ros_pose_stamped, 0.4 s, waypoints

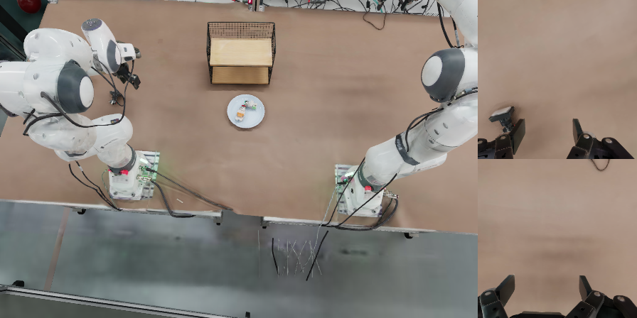R 574 -510 410, -5 -4 -100, 6 -100 4, 83. L 351 552 139, -1 0 -100, -38 -92 0, 62. Camera -315 13 1209, 30 2 -95, 6 -100 0
right_pose: {position: {x: 0.5738, y: -0.5102, z: 0.4101}, orientation: {x: 0.999, y: 0.029, z: -0.028, w: 0.021}}
right_gripper: {position: 0.0834}
left_pose: {position: {x: 0.3508, y: 0.5524, z: 0.1390}, orientation: {x: -0.981, y: 0.195, z: 0.004, w: 0.001}}
left_gripper: {position: 0.0618}

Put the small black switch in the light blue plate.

left_pose: {position: {x: 0.3431, y: 0.6688, z: 0.1054}, orientation: {x: -0.997, y: 0.073, z: 0.002, w: -0.003}}
left_gripper: {position: 0.0623}
